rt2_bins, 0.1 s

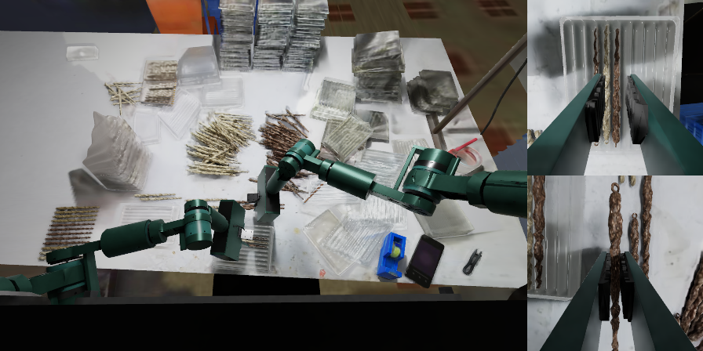R 356 25 59, 1 28 -96, 100 0 1, 9. L 240 67 66, -3 -29 -96, -99 11 0, 18. Base. Camera 59 1 874, 46 0 -89, -1 -100 -1

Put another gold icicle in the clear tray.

0 114 127 135 127 127 125 255 135 147 131 129 129 132 204 128 128 128
